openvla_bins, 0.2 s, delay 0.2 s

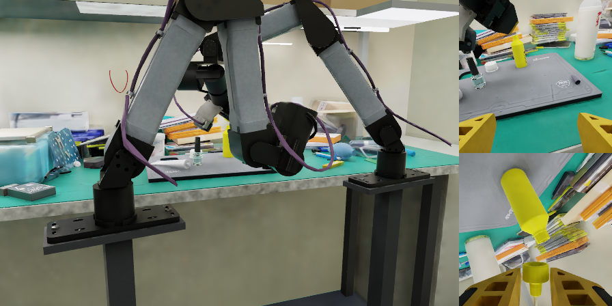R -3 -106 1049, 19 48 86, -73 -51 45, 20. L 85 -7 834, -11 -12 99, 99 9 12, 65. Camera 238, -1 -98 -19

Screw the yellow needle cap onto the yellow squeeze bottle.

128 126 134 127 119 103 37 128 128 128 128 128 128 179
